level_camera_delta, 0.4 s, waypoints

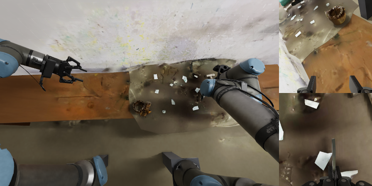R 437 694 262, -9 99 5, 97 10 -24, 5. L -308 555 293, 73 68 -3, -43 43 -79, 55. Camera 736, 1 95 33, 100 -1 0

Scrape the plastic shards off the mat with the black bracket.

R553508482494500490495 L500500500500500500501
